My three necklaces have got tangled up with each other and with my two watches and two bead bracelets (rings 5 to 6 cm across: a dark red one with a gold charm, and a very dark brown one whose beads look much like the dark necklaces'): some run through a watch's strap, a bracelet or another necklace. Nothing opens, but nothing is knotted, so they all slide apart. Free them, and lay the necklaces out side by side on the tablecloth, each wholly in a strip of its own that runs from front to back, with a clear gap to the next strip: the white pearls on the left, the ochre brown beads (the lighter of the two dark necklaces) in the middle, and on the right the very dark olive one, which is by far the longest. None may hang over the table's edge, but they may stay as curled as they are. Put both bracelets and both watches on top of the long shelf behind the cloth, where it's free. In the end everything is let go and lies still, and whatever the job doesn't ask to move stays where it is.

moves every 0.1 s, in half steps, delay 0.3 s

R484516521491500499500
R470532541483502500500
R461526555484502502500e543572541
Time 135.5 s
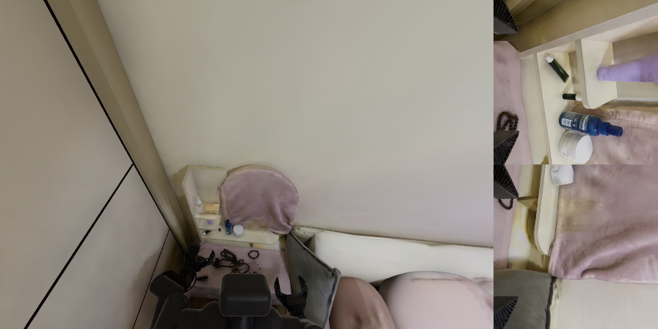C546 R566779333494525597600498507108e569728193 L453783366516560578598503478109e421768249

R474508538492500501500e562546534 Le470488500
R468510540491496499500 Le462484501
R466530545483500500500 L492504501
R458524559484502502500e517594579
R472506540494500502500e530558557
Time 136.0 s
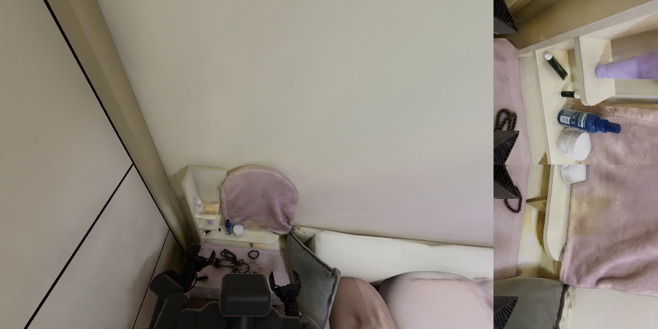C546 R560788341496540591600498506108e575741201 L453783366516560578597503478109e418767249

R471506543494498500500 L507512495500498500490e460478491
R470530545483502500500 L511524489497494499490e461474482
R460524560484502502500e480586606 L519540478493494498491
R475508541492500501500e504550573 L515524488497498499495
R478510543491498499500 L515526488497498499489
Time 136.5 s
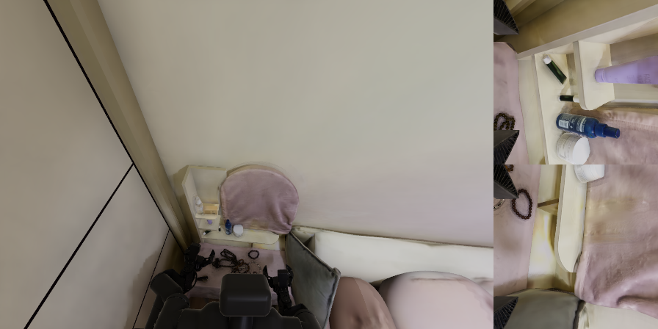C546 R552796351497553584600499504108e576757216 L453785365514560579598503481103e415765248

R470530545482502498500 L516532485496494500491
R463524556485502501500 L521538482495494498492
R463524555484502502486e459538607 L525540480497494497487e496490482
R468534551477502500486e455530615 L525550476495492498490e499490481
R477528547478502500468 L528556472493492498483
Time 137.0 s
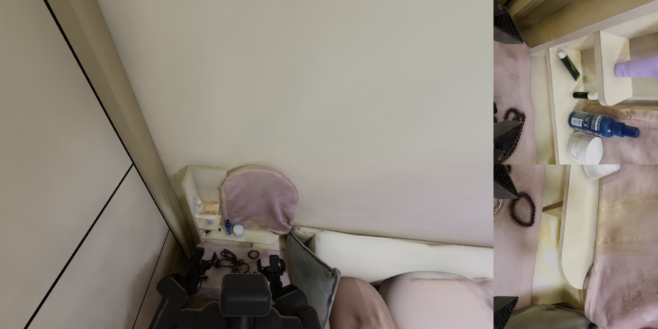C546 R545802360498564577600499503108e569770236 L456791363510561578599503484091e415764244

R482522539481504501474 L528556472493490498487
R483526528479504501462 L530554472492490496482
R490526529478502500473 L530554472492490496487
R490528529478502500463 L526554473495490498482
R489526528480502499474 L526550473495492498487
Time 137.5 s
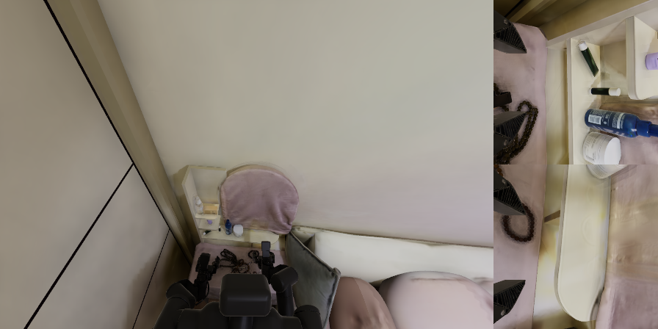C546 R537812369499579561600500501070e560776262 L462803358504564577600502493069e418763239

R494516519487502499483 L518536478495494498492
R496518512496500500487 L512526487496496500488
R498524505498500501491e541496508 L507522489496496500489e491500505
R500528500497500499494e548496508 L507518491497496499492e489498506
R504524500 L505516492
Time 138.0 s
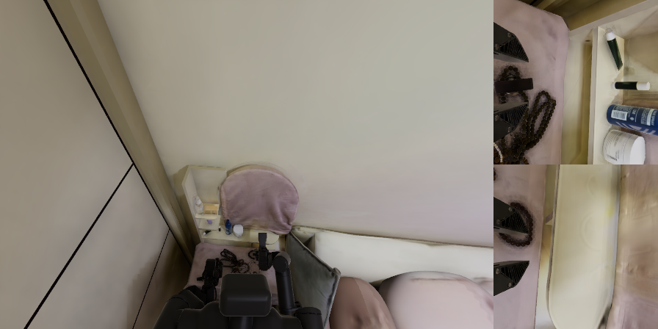C546 R535818374500587550600500500032e562775277 L467812354500566575600501499050e422763236

R500518500 L505514492
R501514502497500499500 L504514492497498499500
R501514502e537492514 L501512491
R499512503e547490517 L501512491497496499500
R506516500 L503514490
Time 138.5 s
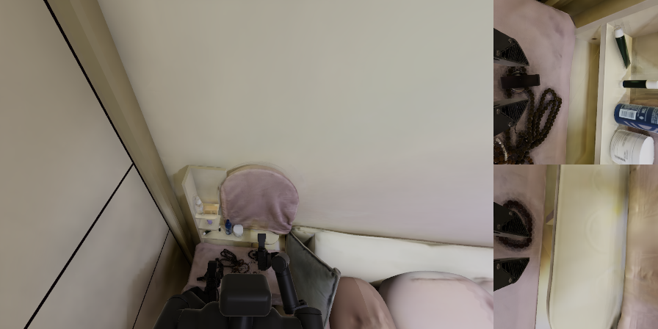C546 R535823374500588548600500499026e568775278 L468815353499566575600501501043e422764236

R502510499 L502512493e490500508
R500504500 L500508494e486500509
Re516494509 L499504496
Re516494509 L499504496
R504500500 L499504496
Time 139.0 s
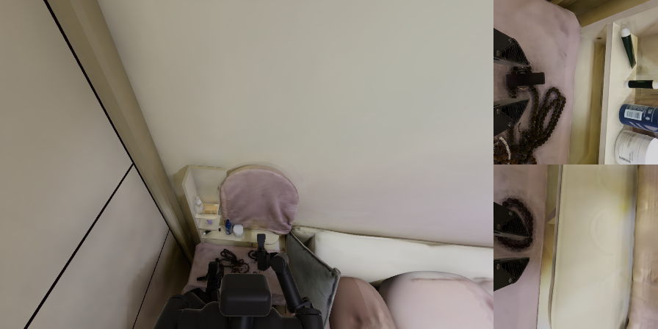C546 R534825375500588548600500499026e574773279 L469816352498566575600500502043e423764236

L499504496
hold
hold
hold
hold
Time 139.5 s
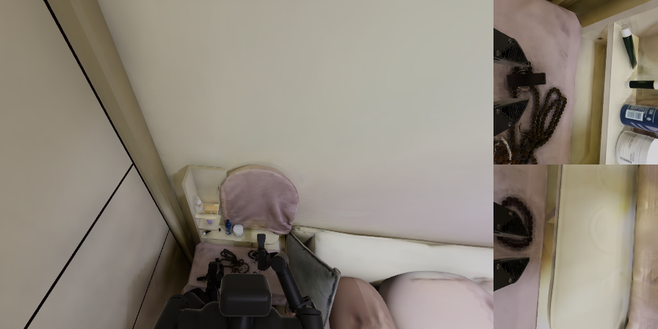C546 R535825375501588548600499499026e575773280 L469817352498567575600500502043e422764237

hold
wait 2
R500502500 L500504504
R500504500 L499506509
R498504501498502501500 L498508511
Re517494511 L497506510
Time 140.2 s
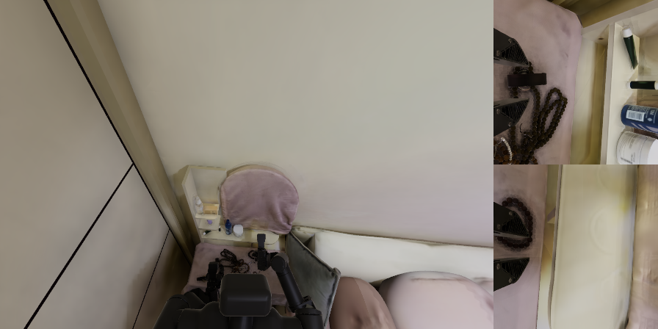C546 R535825375501588548600500499026e576773280 L469817352498567574600500503043e422764237

R497500503e521492511 L497508510500498500500
R503502503 L498508511
R500504500 L497508514
L498506511e493506515
R500504500500502500500 L498506511500498500495e493504515
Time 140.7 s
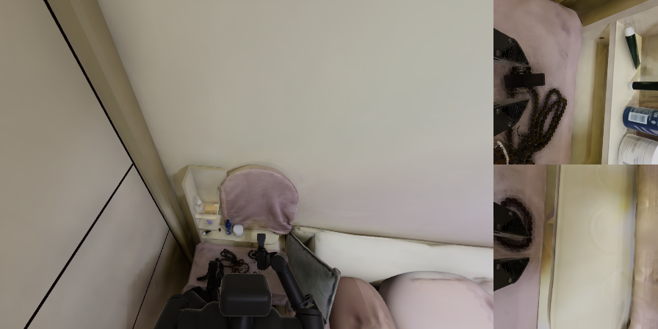C546 R535826375501588547600500498026e578772282 L468819354497567574600500503043e422765239

Re515494507 L498508511500498500495
R497504499e518492508 L500508511
L499506509
R499502503500502500500 L501506508
R498502501 L500508511
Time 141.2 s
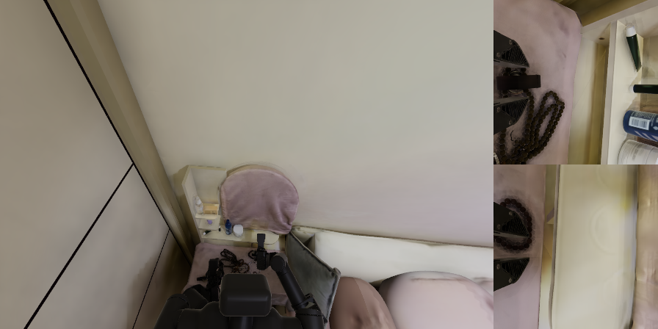C546 R534827375501588547600500497026e579771282 L468821357497567574600500504039e422766242

R498502501 L500510511
R498502501e509494507 L500508511
R498508501e511494507 L500502506e493502511
R500512500 Le491500510
R500512500
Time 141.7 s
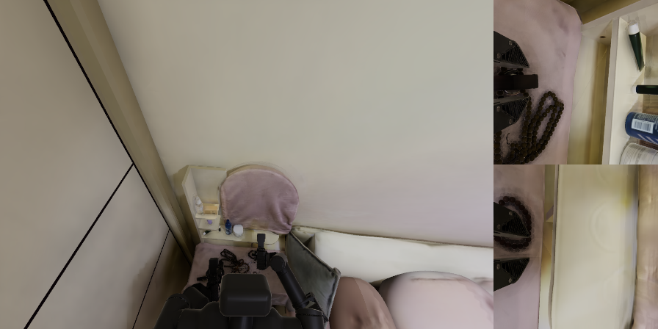C546 R534827375501588547600500496026e580771283 L468823359497567574600500504038e422767243

R500512500
R500514500
R499512498
R499512498
R499514498e510496505
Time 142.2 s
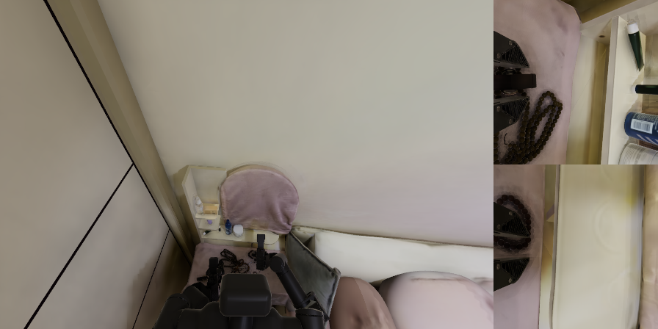C546 R534830375502588547600500496026e582770283 L468823359497567574600500504038e421767245

R500500500
R500500500500500500500
hold
hold
R499502498500500500474 L500500500500500500469
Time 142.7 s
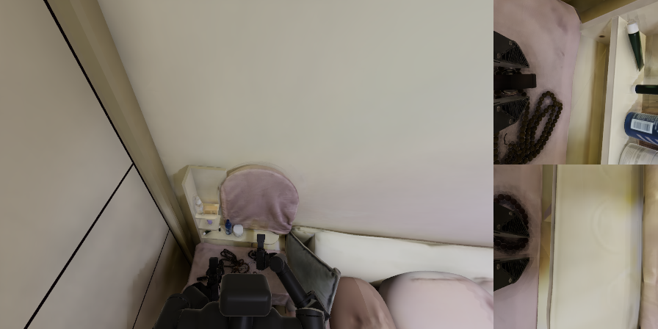C546 R534830376501588548600501496026e583770284 L468823359497567574600500504038e421767245

R499502498500500500474 L500500500500500500469
R499502498500500500482 L500500500500500500477
L500500500500500500491
L500500500500500500491
L500500500500500500491
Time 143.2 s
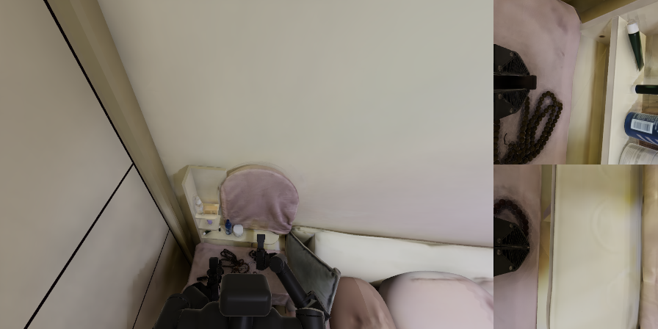C546 R534830377501588548600501496002e583770284 L468823359497567574600500504018e421767245

R500482496 L479492501
R504462494 L458482503
R507450497 L442480505
R511450500 L439482503
R510450498 L443478502
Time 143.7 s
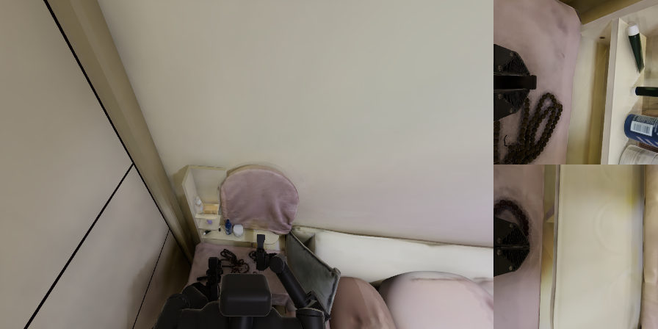C546 R534828375501588547600501496002e583770284 L466823359497567574600499504018e420766244

R515450499 L449468502
R515450499 L465450503
R516448498 L473434502
R510466503 L484454504
R505484507 L491482504
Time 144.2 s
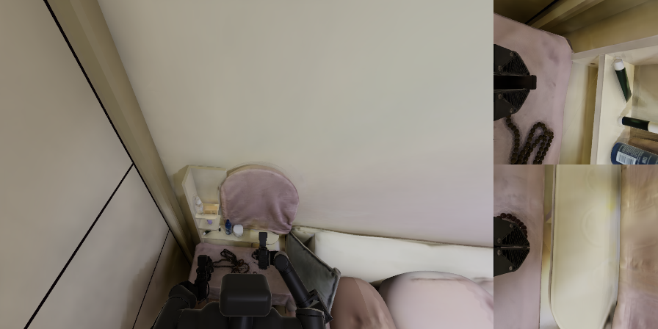C546 R537816373501588547600501496002e585769284 L452815360497568574600499504018e412761242

R501494504
R501496504
R501496504
R501496504
R501496504
R501496504
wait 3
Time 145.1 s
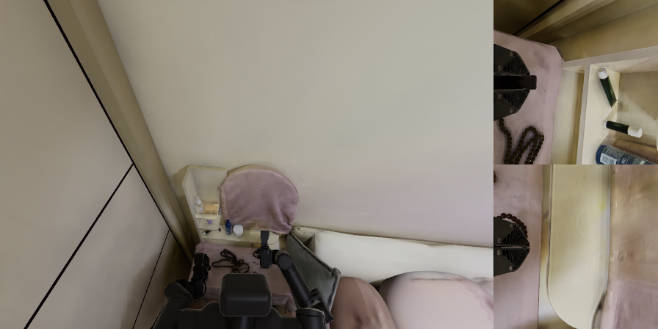C546 R538812373501588548600501496002e586769284 L450810360497567574600500504018e411761243

hold
L527488509500504500490
L553476516500508500490
L569466523501510497490
L569464523502510499490
Re515492507 L569464525502512499490
Re520490507 L571466525503512497490
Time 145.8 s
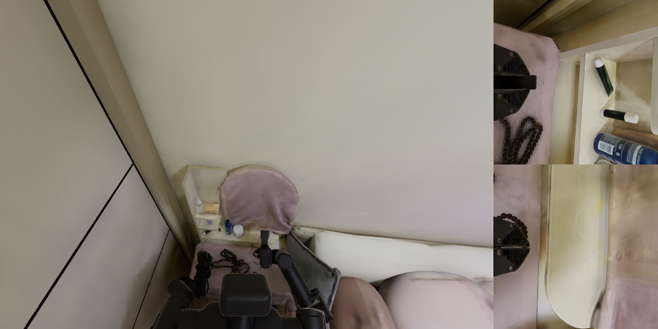C546 R538812373501588548600501496002e586768284 L456807361499568574600501501018e413763246

R511478502502498499498 L567466526504510499490
R520456503504498500498 L569470523500510500490
R533446509506500498498 L569470523499510498490
R531448510506500498498 L568476528501510497490
R530448512506498500498e554462518 L570484532502512499490
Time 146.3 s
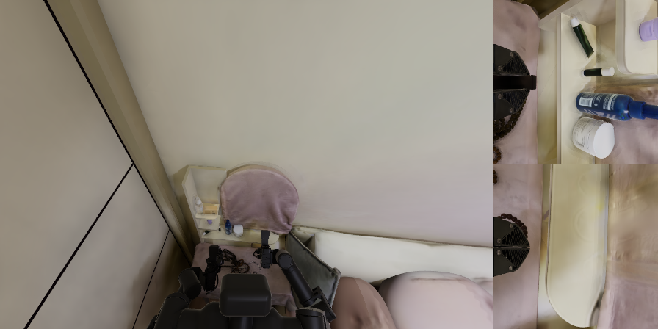C546 R539809373501588548600501497002e589767286 L473800366506567574600501492018e421771259

R532450511e563456519 L569488530502512499490e521506567
R536462523506500498498 L570488532500512500490e513502570
R532476533506500498498 L568494534500512500490
R533482537506500498498e539462519 L568494534502512499490
R536490544506500498498e540458521 L568496532500512500490
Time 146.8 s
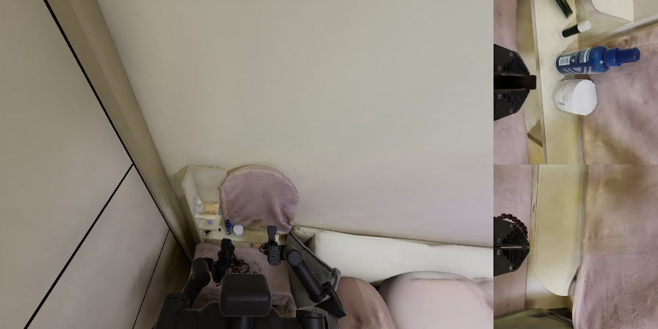C546 R546796376500585552600501498002e599760289 L489795373513567573598500482018e430775273

R539498552504500499498 L568496534500512500490e516490571
R536504551504500499498 L566494533500512500490e508484572
R534512541 L554500542501508502490
R530520529 L547502544500506500490
R527522520500500500498 L537504537
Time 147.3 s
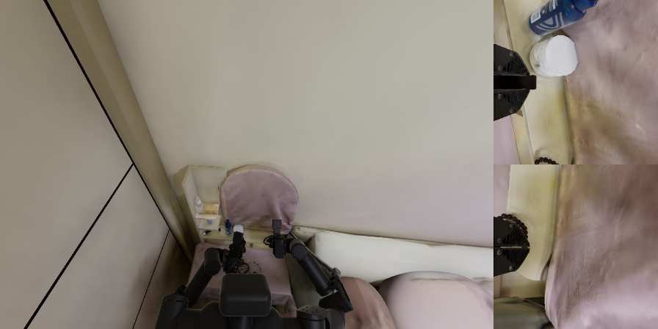C546 R554794387500583556600500500002e605754293 L506794381521567571596499472018e436774288

R521524511e515490494 L525506533e495482543
R519524506 L519508527e485482540
R516526503 L508510527
R514522503 L510508520
R511518500 L507506512
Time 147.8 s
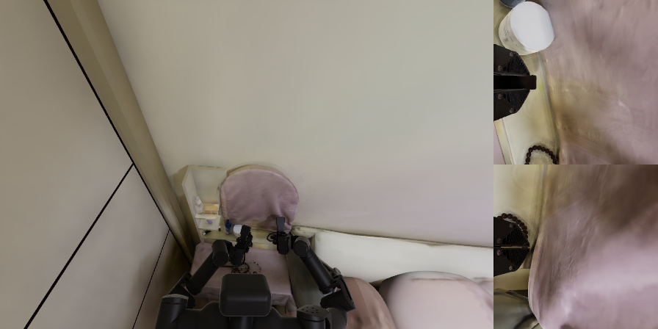C546 R559798393500582557600500500002e606752294 L515795390524567570595499469018e439771300

R510514498 L507506508e487490518
R510514498 L507508506e484488519
R509516496 L501510508
R507518497 L502510506
R507518497 L502510506
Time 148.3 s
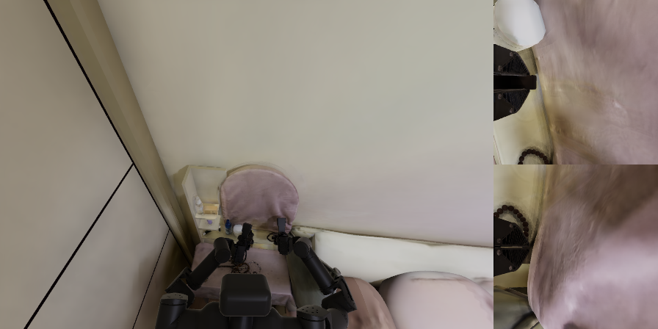C546 R561802394500582557600500500002e607752293 L517797394524567570595499469018e437769305

R506512498500502500520 L501506504501500502514
R506504498500502500520 L501502502501500502513e486490514
R504502499500502500517 L503500501500500500511e485490512
R502502499500500500507 L499502503501500502505
hold
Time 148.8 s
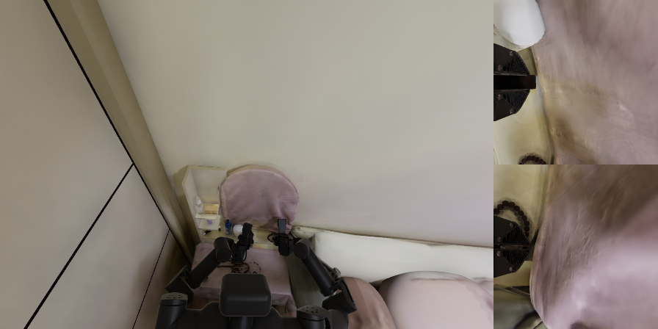C546 R562804393500582557600500500015e607752292 L517799395524567570595499468025e436768306

hold
hold
hold
hold
hold
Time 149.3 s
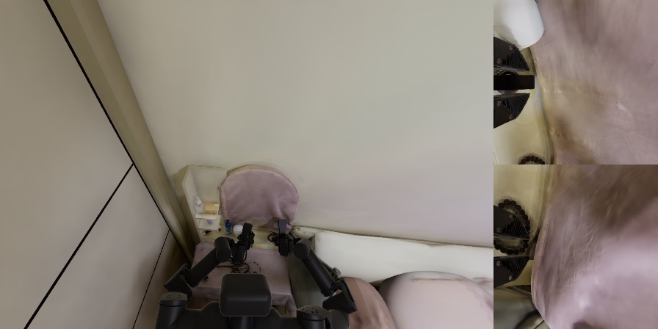C546 R563805393501582557600499500021e608752291 L517799395523567570595500468029e435767307

R496470472 L487470471
R491440441498498501500 L473442440500498500500
R482464436498490501500 L460456440501492497500
R475500439497484499500 L451488448501488497500
R470520437495484498500 L446506452500486500500
R468522437495484498506 L446508452500484500500
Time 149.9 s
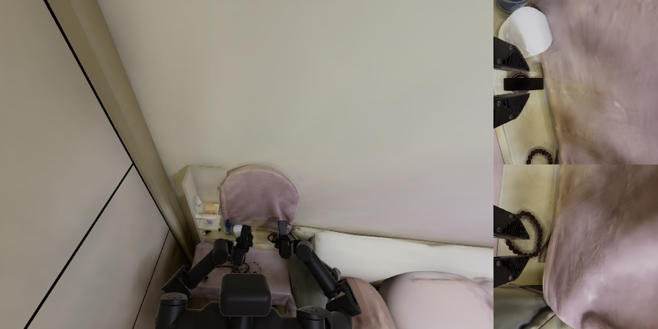C546 R560797385498582557600501503021e611750288 L513791387521567571596500471029e431768303

R465528436495482498506 L445510455499484498500
R465530436495480498505 L442514453499484498500
R478520459496488500500 L459510470500490500500e489510447
R480518458496488500500 L463510469500490500500e493510443
R472522448495484498500 L452510463499484498500
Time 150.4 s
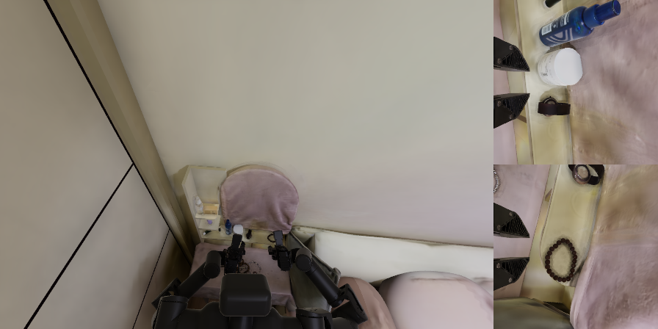C546 R553801371492584554599499516026e614750282 L500793376513567573599500483029e425771290

R465530436495482498500 L441514452500482500500
R478520459496488500500 L461510470500490500500
R479520456496488500507 L463510469500492500500e493498441
R472522448497484497507 L450510463500486500500e493496426
R464528432493482498505 L442518449497482499500
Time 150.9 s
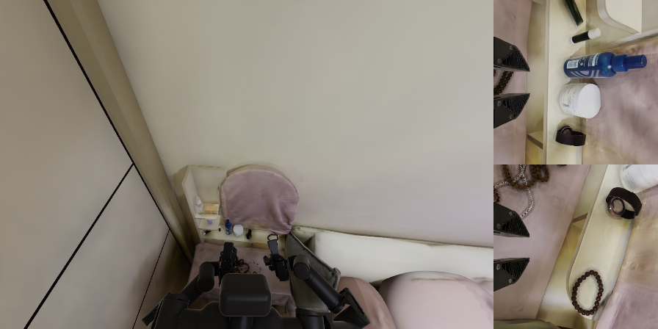C546 R546806360486586549596500529027e615750278 L488796368504567574600500495029e420771276

R478518457496488500500 L462510467499490498500
R479518461497488499500 L468516467500492500512
R472524448495484498500 L457522460500490500512e489480430
R462530433493482498500 L454532447497490499509e486474418
R476518460497488499500e490512485 L468522465498492501500
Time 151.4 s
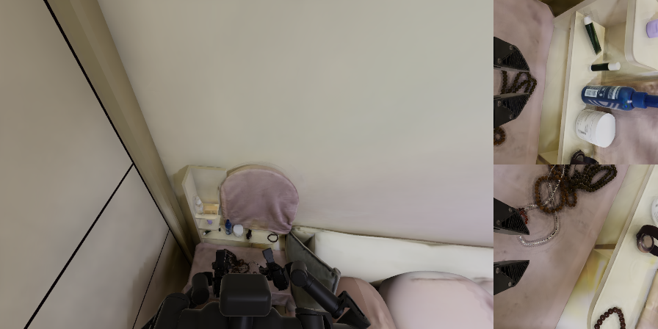C546 R539811349481587545592500540033e615751275 L477799359496566575600500506031e416769261

R486532475498494501505 L472524466498494501517
R491550486498496501505 L464528460500492500517
R490564478 L458540445496492501513
R493542486 L473528463496494501505e491474459
R496518489 L471530464498494501518e493474458
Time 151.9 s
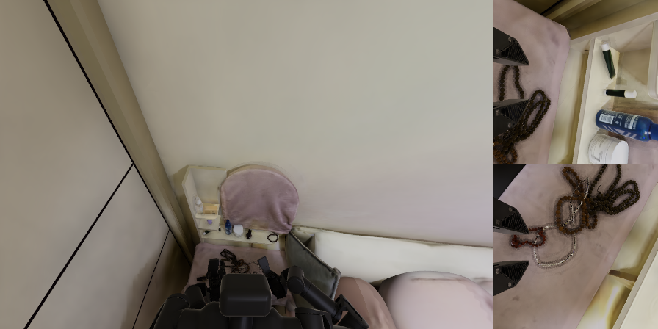C546 R534817340477588541587499550035e614753272 L469804351490566574599499513048e412763248

L461532459499492498517
L457542448496492501513
L470528464496494501505
L478524470498496501518
L476518477500496500517
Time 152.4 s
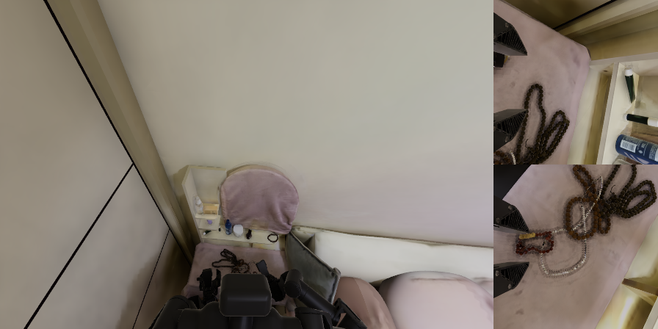C546 R533824337477589539586500550037e612755270 L460812340486567573598499520070e408755237

L477522472498496501513
L482516479498496501505
L485514482
L488508490
L488508490501498502500
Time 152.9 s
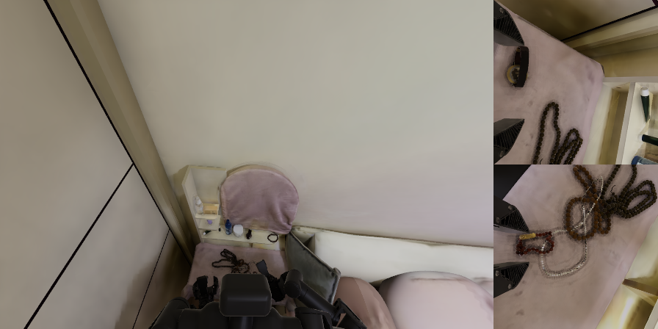C546 R533824337477589539586500550037e612755270 L454818333482568571597499525089e406750231

L490508491
L492508490
L492508490
L493506492500498500500
L494502496
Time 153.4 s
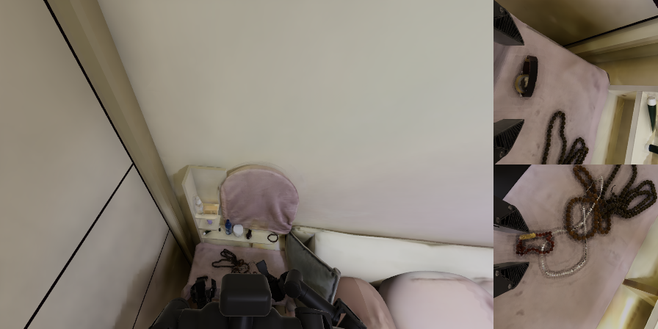C546 R533824337477589539586500550037e612755270 L452820331481568571597500526089e405748230

hold
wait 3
R500500500499492498500 L498502505500502500500
R500502500499486498500 L495504510
R502502506499484498500 L494506513500504500500
R506502504499488498500 L497504510
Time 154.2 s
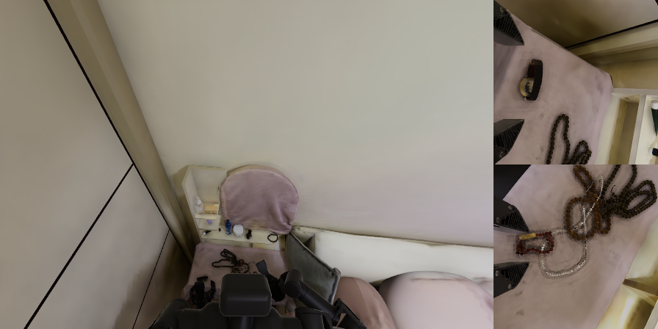C546 R533825337476589538585501552037e612754270 L451821330481568571596499527089e405747229

R504502505499488498500 L497506510499504503500
R503502501499484496500 L496508512
R503502503499484496500 L495506515500504500500
R504500505499488498500 L497504510
R504502505501488497500 L495504508500504500495
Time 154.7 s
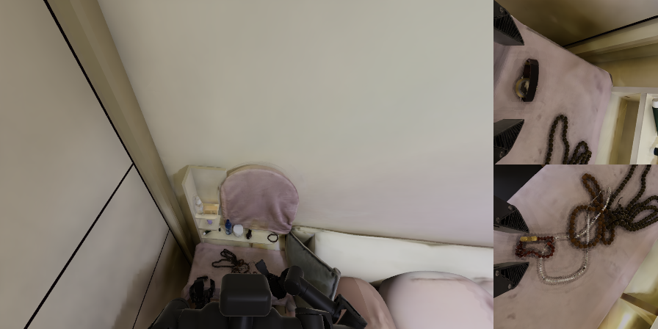C546 R532825337472590534579501561037e614753273 L450822332482568571597500525089e404747231

R503504503500486496500 L495506510500504500495
R503502501499484496500 L494508513
R503500503499488498500 L497506510
R506502504499488498500 L497506510500502500500
R503504501499484496500 L498508511498504501500
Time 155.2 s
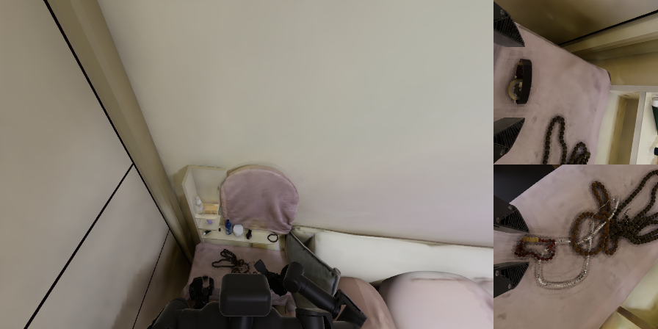C546 R532826337470591530571500571037e614751277 L449823334484568572598500522086e402748232

R506502504499484496500 L496508512
R503500503499490498500 L497504510
R506502504500490496500 L498508507
R503504501499484496500 L499510509
R503502503499482498500e510476526 L500510511
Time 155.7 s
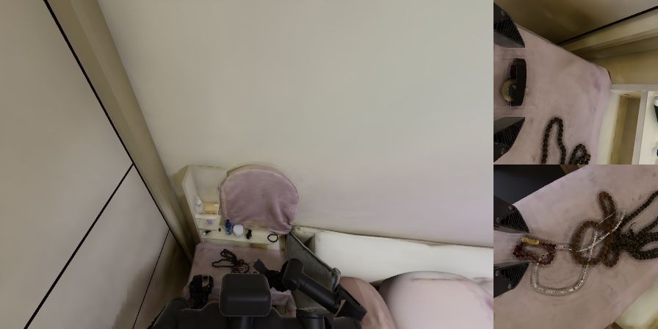C546 R532827338468591525561500579037e615748282 L448825337485568571598500521085e402749234

R506502504499488498500 L499508509
R506502504499490496500 L499508509
R503502503499486496500 L499510509
R501502504499484498500 L500510511
R503502503499488498500 L499508509
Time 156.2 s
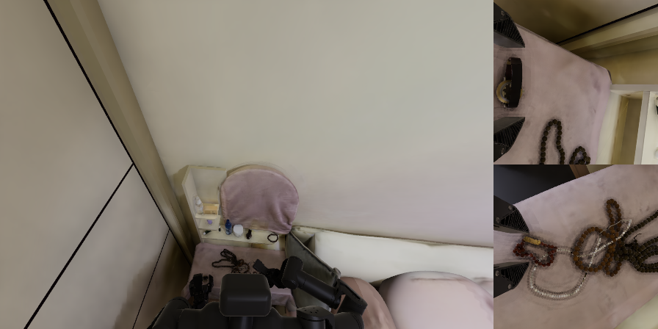C546 R532827338467592520552500586037e617745286 L447826339485568571598500520085e403750235

R505506502 L501504504
R503510503
R503510501
R500510500
R500512500
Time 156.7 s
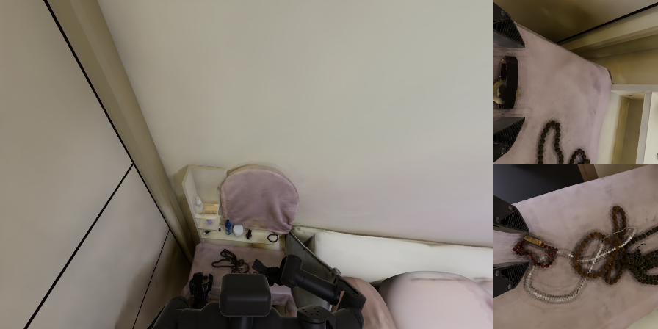C546 R532829338466593516544500590037e617743289 L447828340485568571598500521085e403751236

R499510498
R501510497
R499512498
R500500500
R500500500500500500500
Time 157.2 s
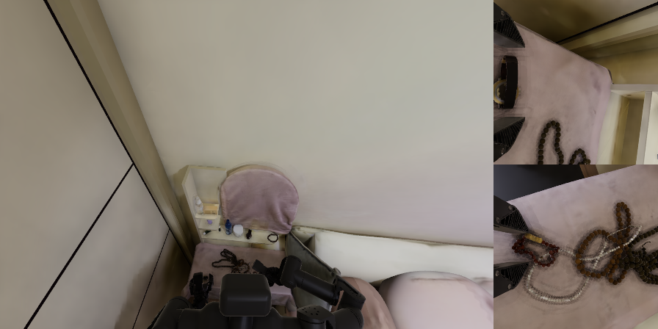C546 R532831339466593517544500590037e616743289 L447828340485568571598500520085e403751236

hold
hold
R504502499500500500462 L500500500500500500468
R504502499500500500462 L500500500500500500468
R506502498499500498472 L500500500500500500475
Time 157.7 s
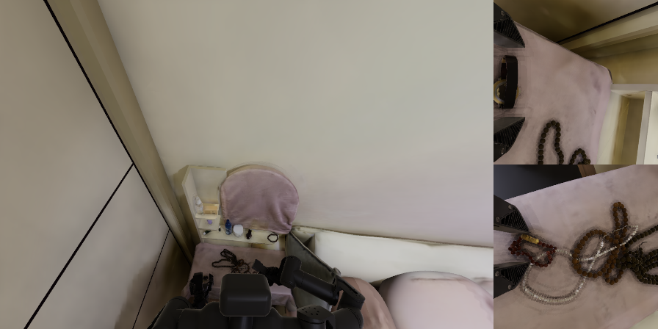C546 R531831339465592517544500590038e616744289 L447828340485568571598500520085e403752236

R508504499499500498491 L500500500500500500490
R506504498499500498491 L500500500500500500491
R506504500499500498491 L500500500500500500491
R508504499 L500500500500500500491
R508486499 L501482502
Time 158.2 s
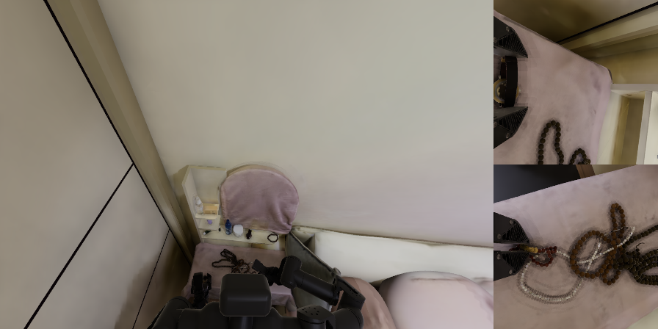C546 R531831339464592517543500590010e617743289 L447828340485568571598500520063e403751236

R509466501 L504464505
R503450507 L508450510
R497444516 L510450509
R498444518 L513448512
R499442520 L516448515
R498440524 L519446516
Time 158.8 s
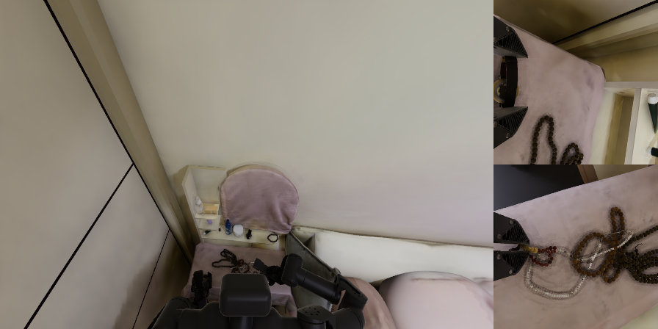C546 R533825338466593516543501590010e617742290 L449822341485569571598501520063e402751237

R498440524 L521446516
R496462518 L513464512
R493482511e502488512 L505484509
R494494502e501490508 L499496503
R500496504 L499496503
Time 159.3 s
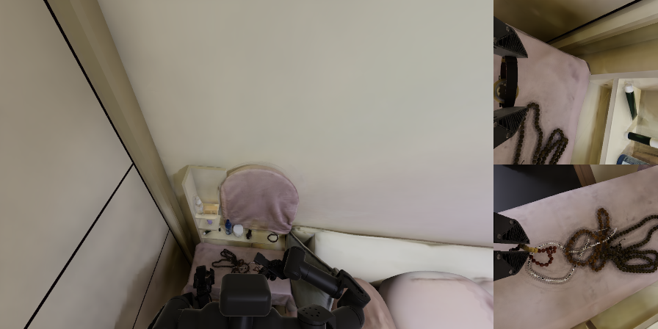C546 R533813342466593516544500590010e618739293 L453811343485569571598501520063e402752239

R500496504
R498496505 L498496501
R497496503
R498498501
hold
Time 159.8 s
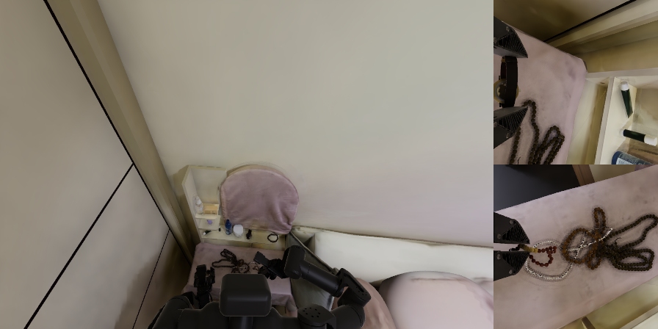C546 R533812342466592517543500590010e618738294 L453810344485569571598500520063e402753240

hold
hold
R497486527503516501491
R494474553504530505491
R490468570505536509491
R494470569505536507491e484506519
